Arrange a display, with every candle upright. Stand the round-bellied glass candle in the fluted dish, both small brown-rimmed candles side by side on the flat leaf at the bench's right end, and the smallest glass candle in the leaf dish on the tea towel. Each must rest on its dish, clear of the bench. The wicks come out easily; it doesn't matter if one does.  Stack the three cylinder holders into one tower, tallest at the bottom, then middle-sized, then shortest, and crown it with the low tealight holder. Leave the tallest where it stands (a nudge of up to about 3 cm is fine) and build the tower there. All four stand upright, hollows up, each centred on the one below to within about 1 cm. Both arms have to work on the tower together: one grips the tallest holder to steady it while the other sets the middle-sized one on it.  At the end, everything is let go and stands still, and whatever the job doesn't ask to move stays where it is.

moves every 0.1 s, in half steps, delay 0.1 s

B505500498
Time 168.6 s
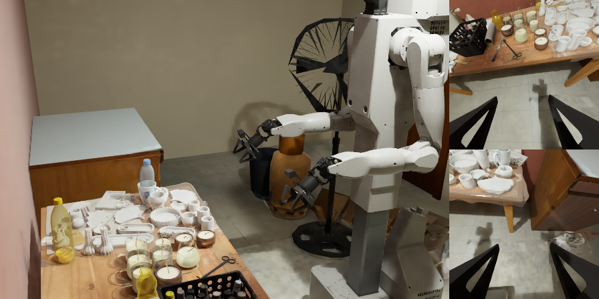C520 R517709792426565485468485593089e662673829 L560703648428561466470517594089e701673704 E500544

R499496497 B510499499
R499496497 B515499500
R499496497 B518498500
B519498500
B519497500
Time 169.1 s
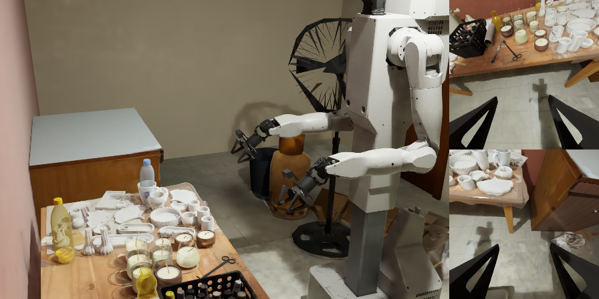C520 R514709791426565485468485593089e659673828 L557703647428561466470517594089e698673703 E500544

B519497500
B520497500
B520497500
B520497500
B520497500
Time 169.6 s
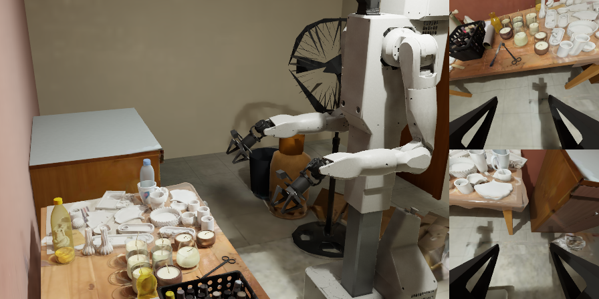C520 R508709790426565485468485593089e653673827 L551703645428561466470517594089e692673702 E500544

B519497500
B519497500
B519497500
B519497500
B520497500
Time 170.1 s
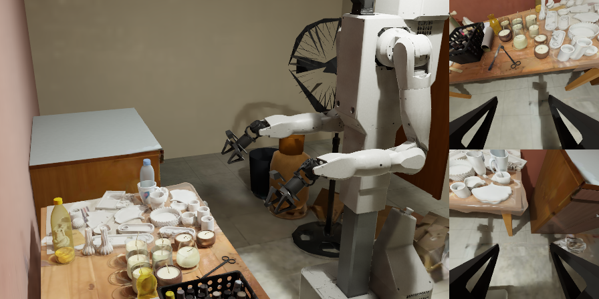C520 R502709789426565485468485593089e647673826 L545703644428561466470517594089e686673700 E500544

B520497500
B520498500
B519498500
B519498500
B519497500
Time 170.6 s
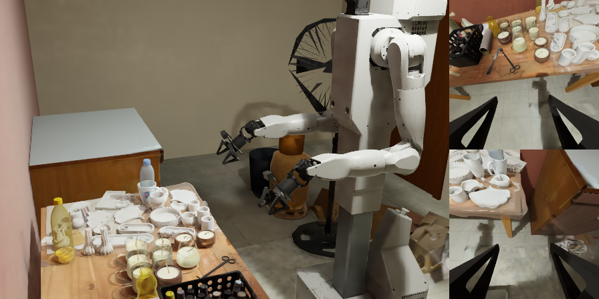C520 R496709787426565485468485593089e641673824 L539703643428561466470517594089e680673699 E500544

B519497500
B520497500
B520497500
B520497500
B520497500
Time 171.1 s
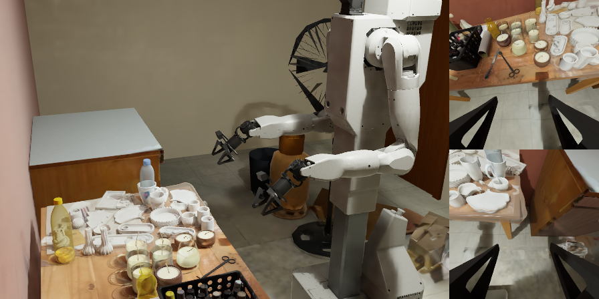C520 R490709786426565485468485593089e635673823 L533703642428561466470517594089e674673698 E500544

B519497500
B519497500
B519497500
B519497500
B519497500
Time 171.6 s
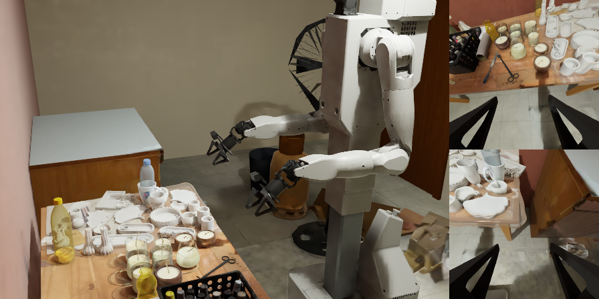C520 R484709785426565485468485593089e629673822 L527703640428561466470517594089e668673697 E500544

B520497500
B520497500
B520497500
B520497500
B519498500
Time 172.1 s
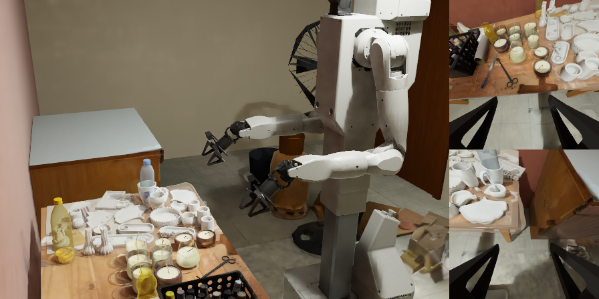C520 R478709784426565485468485593089e623673821 L521703639428561466470517594089e662673695 E500544

B519498500
B519498500
B519497500
B520497500
B520497500
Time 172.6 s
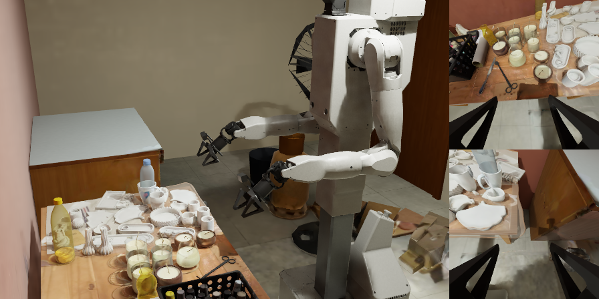C520 R472709782426565485468485593089e617673819 L515703638428561466470517594089e656673694 E500544

B520497500
B519497500
B519497500
B519497500
B519497500
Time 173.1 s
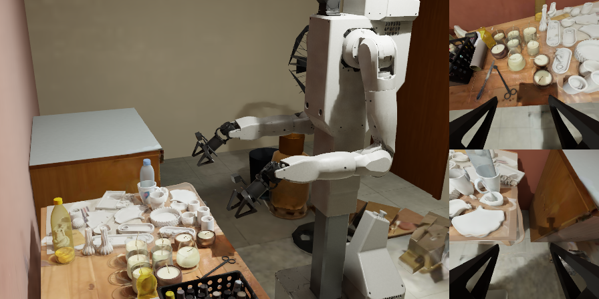C520 R466709781426565485468485593089e611673818 L509703636428561466470517594089e650673693 E500544

B520497500
B520497500
B520497500
B520497500
B519497500
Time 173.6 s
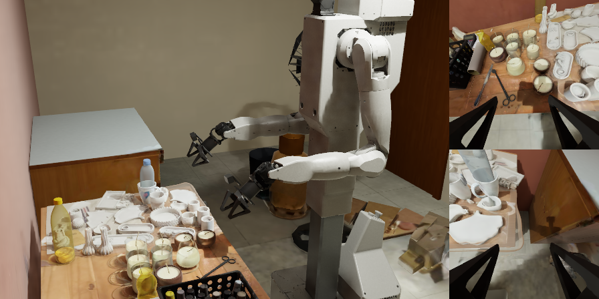C520 R460709780426565485468485593089e605673817 L503703635428561466470517594089e644673691 E500544

B519497500
B519498500
B519498500
B519498500
B520497500
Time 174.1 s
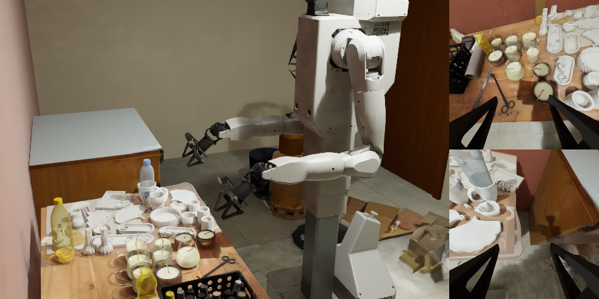C520 R454709779426565485468485593089e599673815 L497703634428561466470517594089e638673690 E500544

B520497500
B520497500
B520497500
B519497500
B519497500
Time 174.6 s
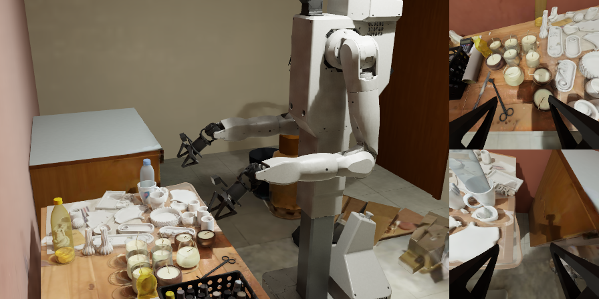C520 R448709777426565485468485593089e593673814 L491703633428561466470517594089e632673689 E500544

B519497500
B519497500
B520497500
B520497500
B520497500
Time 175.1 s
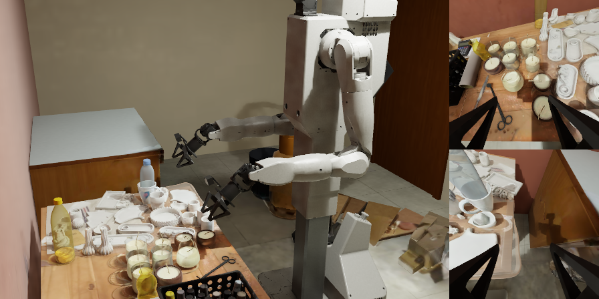C520 R442709776426565485468485593089e587673813 L485703631428561466470517594089e626673688 E500544

B519497500
B519497500
B519497500
B519497500
B520498500
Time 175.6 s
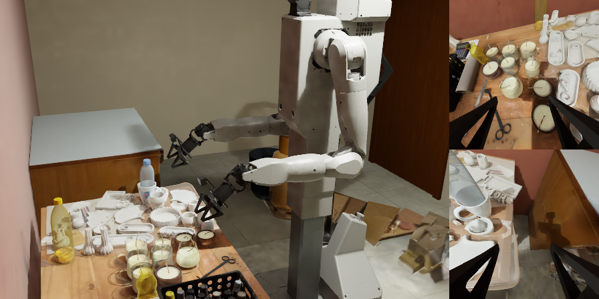C520 R436709775426565485468485593089e581673812 L479703630428561466470517594089e620673686 E500544

B520498500
B520498500
B520497500
B519497500
B519497500
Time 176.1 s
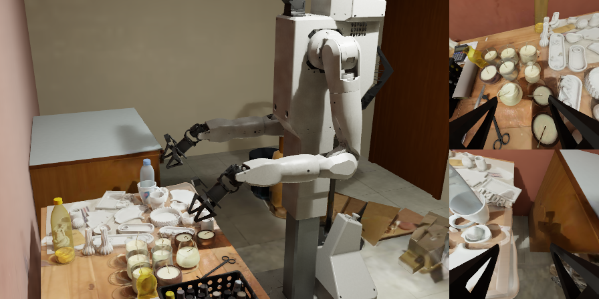C520 R430709773426565485468485593089e575673810 L473703629428561466470517594089e614673685 E500544

B519497500
B519497500
B519497500
B520497500
B520497500
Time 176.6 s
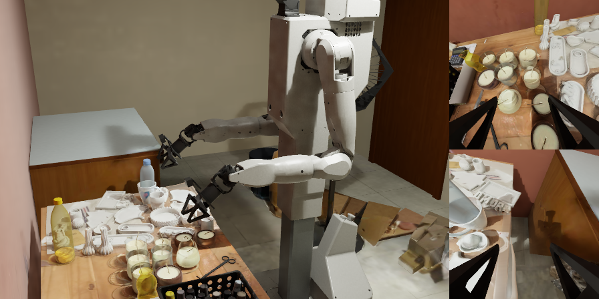C520 R424709772426565485468485593089e569673809 L467703628428561466470517594089e609673684 E500544

B515498500
B510498500
B505499500
hold
hold
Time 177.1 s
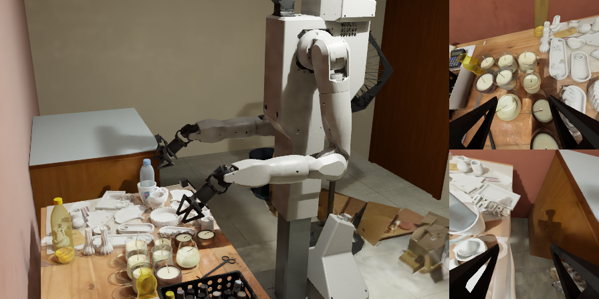C520 R420709771426565485468485593089e565673808 L464703627428561466470517594089e605673682 E500544

hold
L518504483508504496500
L537508464514510490500
L554510444517512487500
L560508431513510485500
L539506458508506490500
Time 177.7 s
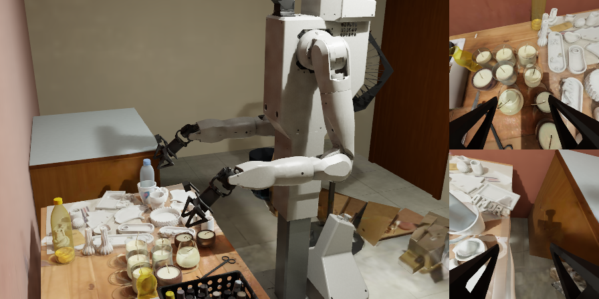C520 R420709772426565485468485594089e565673808 L469705621430567478478509597089e608671675 E500544

L531508470507506492500
L527514482511510491500
L531514476511510491500
L528510467505504491500
L514514477
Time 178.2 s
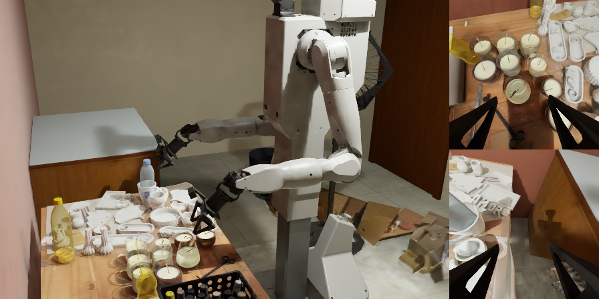C520 R420709771426565485468485593089e565673808 L476706614433573488485503599089e612668664 E500544

L502520494
L497522503e500496487
L495518503e501494485
L496514499501502498500
L499514491
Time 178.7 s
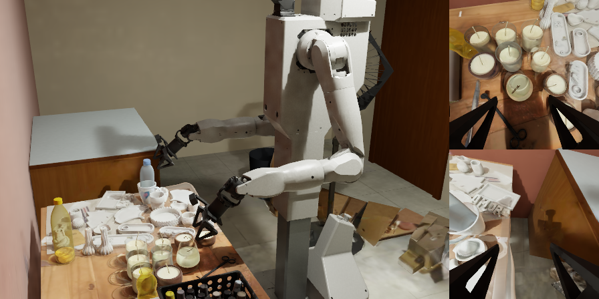C520 R420709771426565485468485593089e565673808 L478712614435575491486500599089e613667661 E500544

L495510490
L496506494
L497502497
L497498497
L497496497
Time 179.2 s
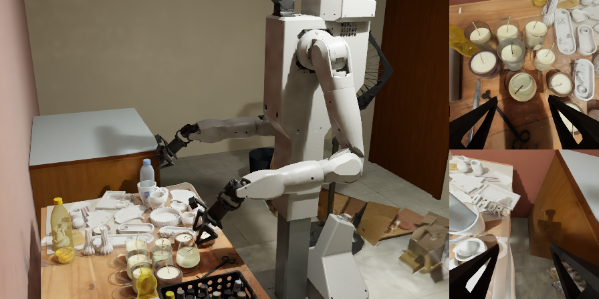C520 R420709771426565485468485593089e565673808 L478713612436576490485500599089e612667660 E500544

L499498497
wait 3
L492518497
L486538498
L482552496
L480552498
L485532501
L487528500
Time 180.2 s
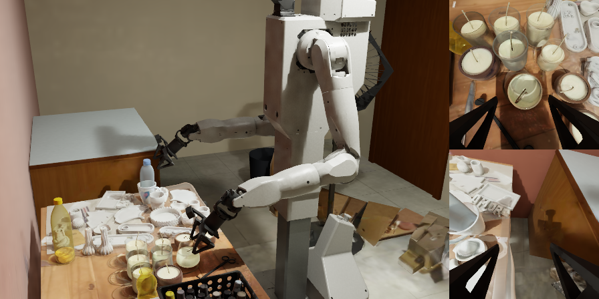C520 R420709771426565485468485593089e565673808 L475723610436576490486501599089e608667659 E500544

L487528500
L486530498
L491522503
L491516501
L492514499e492498493
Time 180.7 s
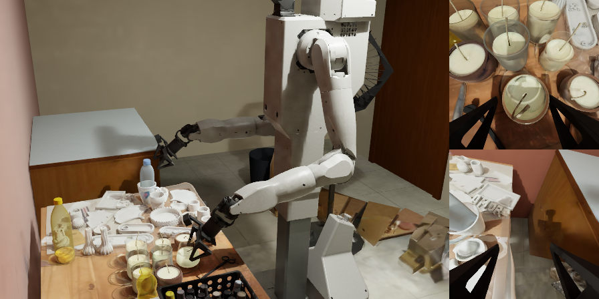C520 R420709771426565485468485593089e565673808 L473729609436576490486501599089e605668660 E500544

L492516499e492496491
L493516502
L495512496
L495512496
L494508498
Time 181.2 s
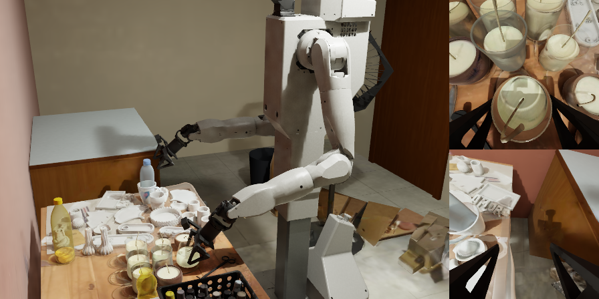C520 R420709771426565485468485593089e565673808 L471733610436576490486501599089e603667659 E500544

L498504499502500501460
L500500500502500501460
L500500500500500500460
L499502502500500500460
L499500502500500500460
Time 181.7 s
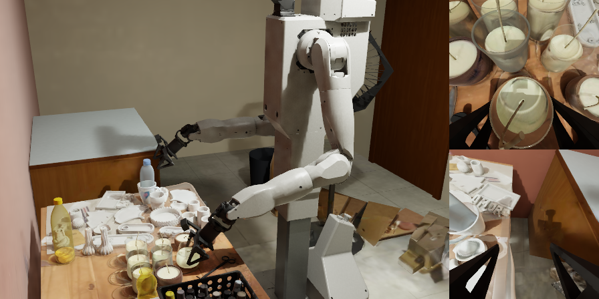C520 R420709771426565485468485593089e565673808 L471733609435576490486501599083e602667659 E500544

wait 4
L502474501
L502448501
L497426501
L494416498
L491414503
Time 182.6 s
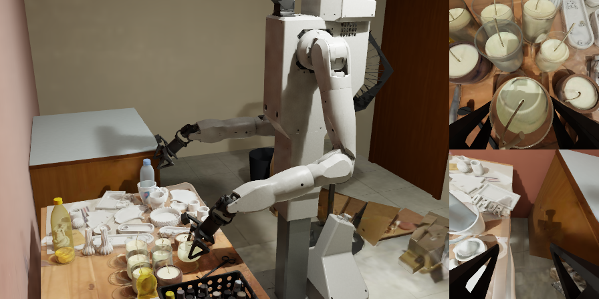C520 R420709771426565485468485593089e565673808 L471727612437577491486500599083e604667658 E500544

L489418515499504504490
L482438541501506503490
L477454556501508503490
L473472563499508502490
L471482570499508502490
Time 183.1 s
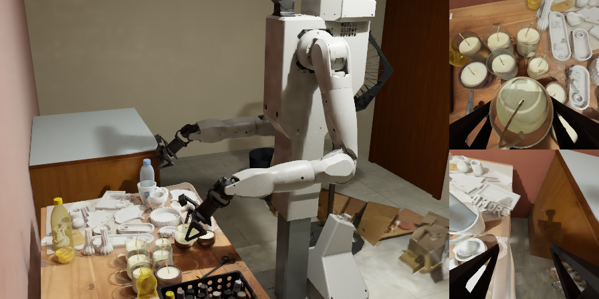C520 R420709771426565485468485593089e565673808 L469713618436577493489501599083e605667658 E500544

L468488572501508503490
L465486567499508504490e487502508
L466488565499506504490e485502506
L466484558499506504490
L466484558499506504490
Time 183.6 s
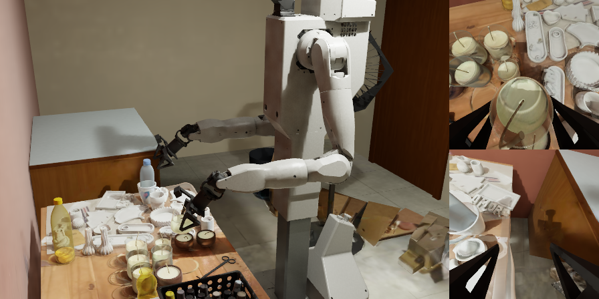C520 R420709771426565485468485593089e565673808 L463714637437577498497500600083e603668662 E500544

L465484560499506504490
L465486568501508504490
L466488571501508504490
L465488567499508504490
L465488567499508502490
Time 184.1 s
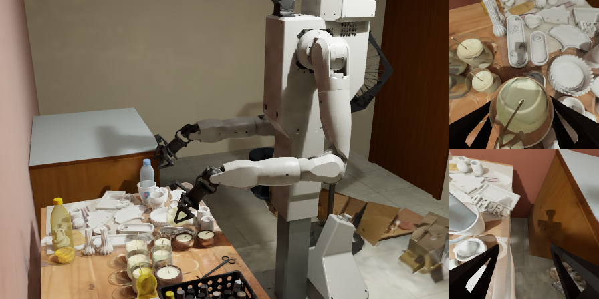C520 R420709771426565485468485593089e565673808 L457715653436577502503500600083e599670667 E500544

L466488565501508503490
L464486560501506504490
L465488562499506504490
L465490567499506504490e472500510
L463490568501508504490e472498508
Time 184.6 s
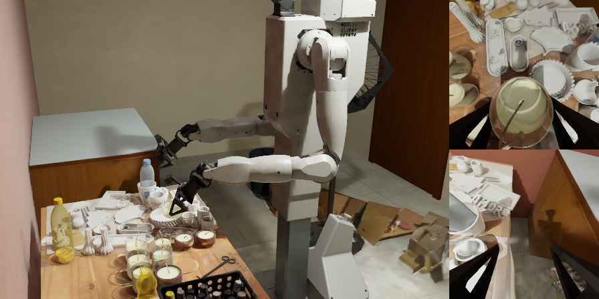C520 R420709771426565485468485593089e565673808 L451716668437577505509500600083e594671672 E500544

L464490566501508504490
L466502558501506504490
L466510552499506504490
L476506534
L483512520
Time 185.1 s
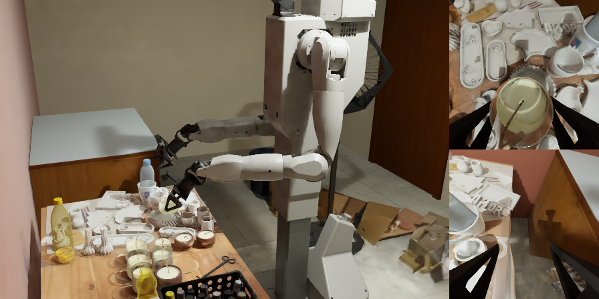C520 R420709771426565485468485593089e565673808 L445720684437577510515500599083e588671676 E500544

L484520516
L485526512
L489514509
L487504506e490496492
L486502504e491496489
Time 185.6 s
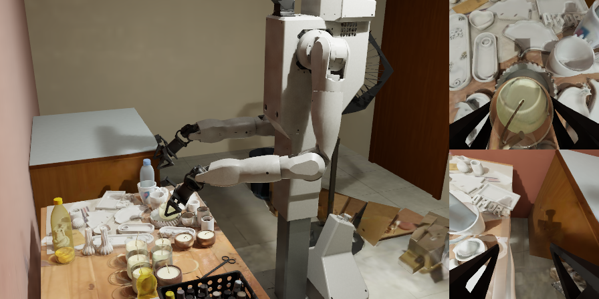C520 R420709771426565485468485593089e565673808 L445727687437577510515500599083e586671678 E500544

L486502498
L491504495
L489502494
L489500496
L488500498
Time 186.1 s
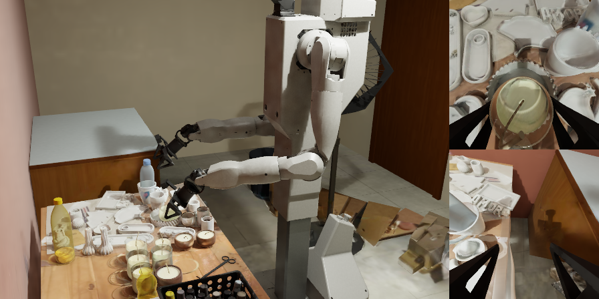C520 R420709771426565485468485593089e565673808 L444731689437577510516500599083e585671678 E500544

L490498499
L492496497501502503514
L496494499499502502509
L494492498499500502508
L496494499
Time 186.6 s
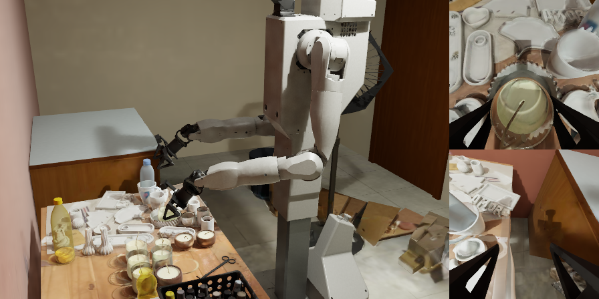C520 R420709771426565485468485593089e565673808 L443731688436576510516500599087e585671677 E500544

L498496499
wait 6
L509474499
L518448497
L527432496
L533436490500498500500
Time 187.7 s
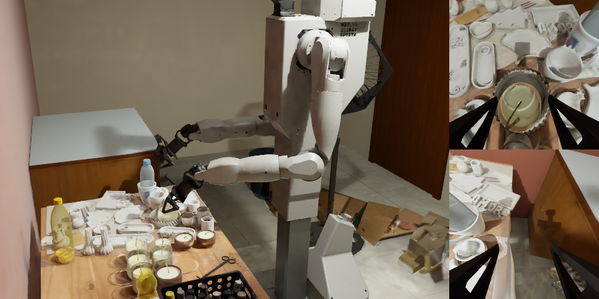C520 R420709771426565485468485593089e565673808 L442722689434575511517501599089e586671677 E500544

L538444487500496500500
L538444487
L538458468500490500500
L536472447500484500500
L533494431501478498500e534502499
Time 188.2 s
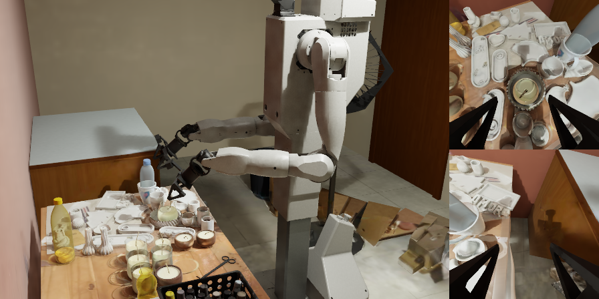C520 R420709771426565485468485593089e565673808 L449706683432573507512501599089e594671675 E500544

L531512437501478496500e530500499
L525512430501478498496
L523512432501478498500
L516510425501478498495
L511508436501478498500
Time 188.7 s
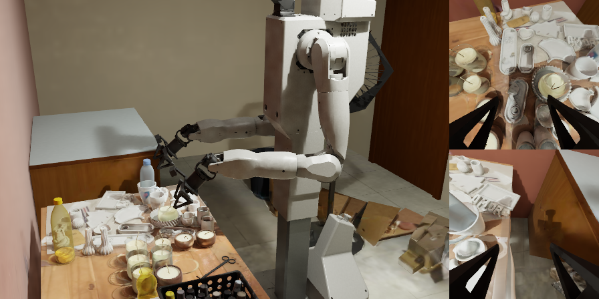C520 R420709771426565485468485593089e565673808 L455707663433574493491502600085e599672675 E500544

L505508434503478499500
L503512434503478499500e489500503
L502512431501478496500e482498496
L497508427501478496500
L487500424501476498494
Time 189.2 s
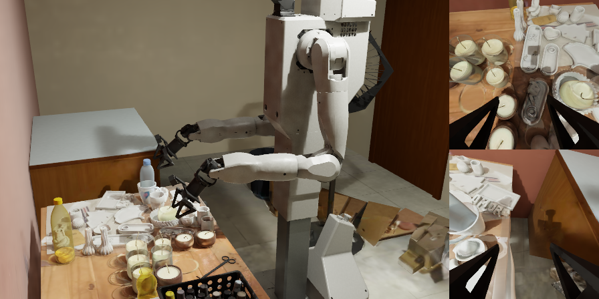C520 R420709771426565485468485593089e565673808 L456709647436575481473501596084e597672678 E500544

L483498425500476500494
L486500466502488501500e478496491
L490506473503490499500e482496484
L490508467501490498500
L492510453499488496500
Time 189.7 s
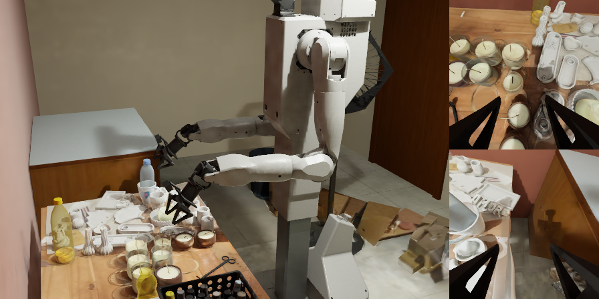C520 R420709771426565485468485593089e565673808 L453709635440575473459500591078e591671677 E500544

L490500465500490500500
L490508484
L493518496503498499500e494496479
L497524497e498494474
L496518494
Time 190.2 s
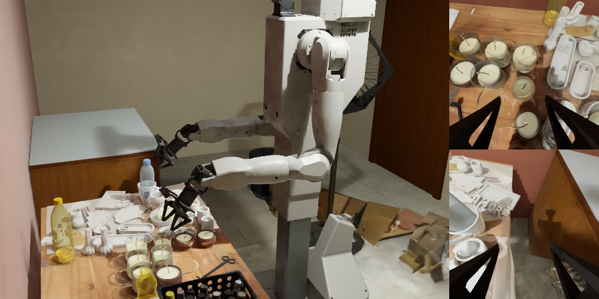C520 R420709771426565485468485593089e565673808 L451712629442576470454500589078e587671676 E500544

L497512482
L496512486
L497514491499498497500
L497512495e497494476
L497506497e501494477
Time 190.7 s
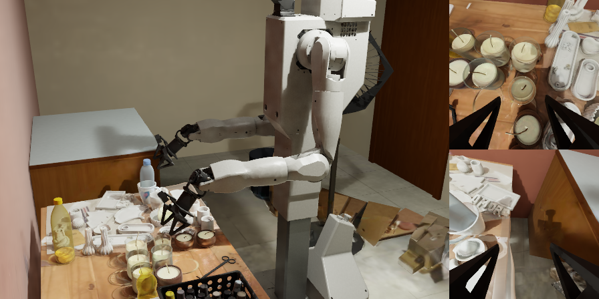C520 R420709771426565485468485593089e565673808 L451715627443577469453500588078e586670673 E500544

L500500494
L504500489
hold
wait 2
L495518496
L490538492
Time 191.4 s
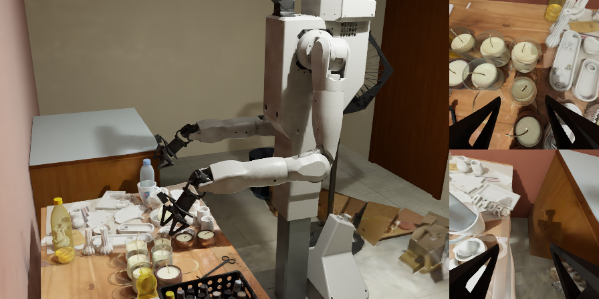C520 R420709771426565485468485593089e565673808 L450716626443577469453501588078e586669670 E500544

L489544490
L489538496
L489530496e489492482
L491518495e492492479
L494512492
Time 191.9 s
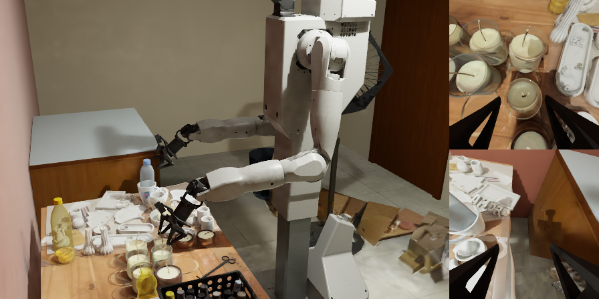C520 R420709771426565485468485593089e565673808 L448725626444577470453501588078e583669669 E500544

L497512489
L496514492
L496514494
L495512496
L494512498
